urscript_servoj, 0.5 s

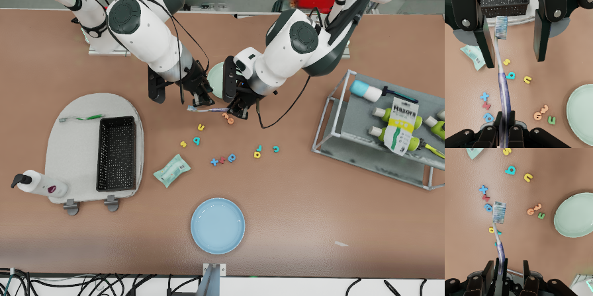R joints 22 16 20 -94 17 122 118, 480 -14 341, -6 39 -92, -99 -11 2, 40. L joints -35 13 -3 -106 -23 131 65, 491 52 279, -1 -41 -91, -100 1 1, 12. Camera 882 21 1035, -33 0 -95, 0 100 1
servoj([0.3892, 0.2728, 0.3539, -1.6469, 0.2914, 2.1223, 2.0631]) # right
rq_move(140) # right
servoj([-0.6089, 0.2297, -0.0570, -1.8533, -0.4004, 2.2919, 1.1350]) # left
rq_move(221) # left

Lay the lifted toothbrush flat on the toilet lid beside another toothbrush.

servoj([0.4068, 0.3340, 0.3526, -1.5898, 0.2317, 2.1266, 2.1134]) # right
rq_move(139) # right
servoj([-0.6121, 0.2155, -0.0550, -1.8707, -0.4001, 2.2964, 1.1326]) # left
rq_move(255) # left
